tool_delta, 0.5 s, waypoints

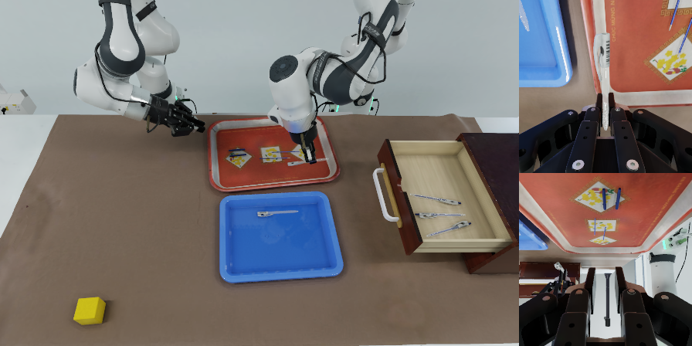R -167 716 695, 82 56 10, -12 0 99, 20. L 174 761 608, 33 94 1, -6 2 100, 9. Camera 875, 2 81 59, 100 -2 0

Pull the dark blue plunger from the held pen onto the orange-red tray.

R500500500500500500499 L576395508498529499492
